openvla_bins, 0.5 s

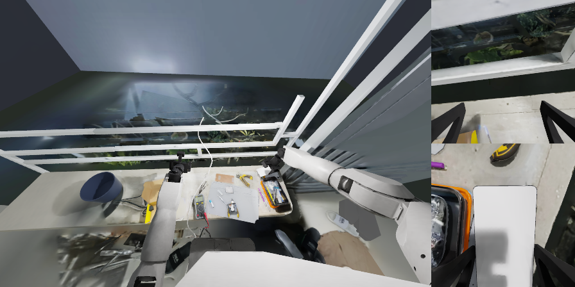R 399 204 939, -28 69 67, -32 -72 61, 68. L -232 132 840, -8 -21 97, 99 12 11, 89. Base. Camera 918, 1 -63 -77

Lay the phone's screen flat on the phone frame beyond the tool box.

127 135 136 128 128 128 183 128 128 128 128 128 128 253 128 128 128
